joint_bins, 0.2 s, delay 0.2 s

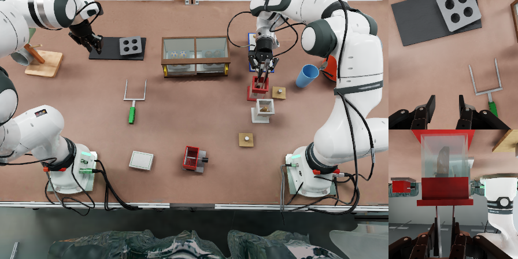R joints 10 56 4 -77 23 54 20, 371 -325 147, -99 10 -13, -10 -99 -1, 32. L joints 34 -22 -49 -141 -19 123 14, 427 415 241, 0 0 -100, -25 -97 0, 41. Camera -234 -27 1034, 36 1 -93, 1 -100 -1

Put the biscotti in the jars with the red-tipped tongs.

128 121 128 126 130 123 130 91 128 128 128 128 128 128 128 115
